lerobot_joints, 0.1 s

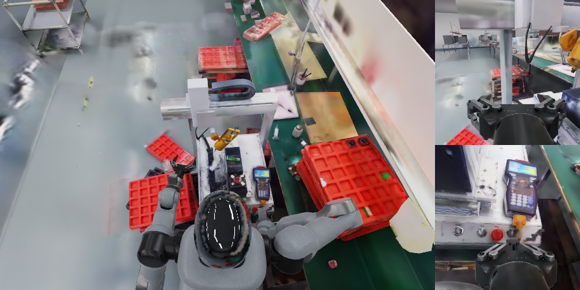R joints -11 38 -97 119 85 13 69, 313 -221 -39, 59 -7 -80, 10 -98 17, 0. L joints 85 -78 -34 -117 -11 25 5, 541 215 180, 95 -16 -26, -16 -99 0, 102. Camera -153 1 1407, 53 3 -85, 4 -100 -1
{"right_j1.pos": -11.3, "right_j2.pos": 37.9, "right_j3.pos": -97.1, "right_j4.pos": 119.1, "right_j5.pos": 84.9, "right_j6.pos": 13.0, "right_j7.pos": 68.7, "right_grip.pos": 0, "left_j1.pos": 85.2, "left_j2.pos": -77.7, "left_j3.pos": -34.0, "left_j4.pos": -116.5, "left_j5.pos": -11.0, "left_j6.pos": 25.4, "left_j7.pos": 5.2, "left_grip.pos": 100}

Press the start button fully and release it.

{"right_j1.pos": -11.2, "right_j2.pos": 38.4, "right_j3.pos": -96.6, "right_j4.pos": 118.0, "right_j5.pos": 85.6, "right_j6.pos": 12.7, "right_j7.pos": 67.9, "right_grip.pos": 0, "left_j1.pos": 85.2, "left_j2.pos": -77.7, "left_j3.pos": -34.0, "left_j4.pos": -116.5, "left_j5.pos": -11.0, "left_j6.pos": 25.4, "left_j7.pos": 5.2, "left_grip.pos": 100}
